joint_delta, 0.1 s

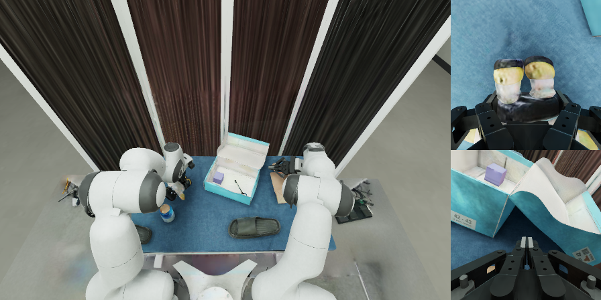R joints -12 49 -10 -92 76 104 151, 674 -289 79, 27 85 -46, 92 -9 37, 1. L joints 1 22 -2 -129 2 151 -10, 542 234 63, 0 1 -100, -62 -79 -1, 68. Camera -67 -31 1136, 63 2 -78, 5 -100 2

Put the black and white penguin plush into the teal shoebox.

R500500500500500500500499 L476438498516492417442460
